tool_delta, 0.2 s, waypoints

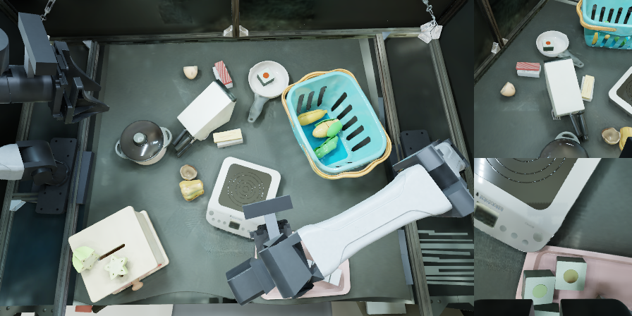R 78 683 -37, -1 99 17, 97 -3 23, 0. L -277 516 275, 71 60 36, 45 0 -89, 47. Camera 768, -1 96 28, 100 1 0

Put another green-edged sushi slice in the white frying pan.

R486497502501500500524 L500500499500499501499
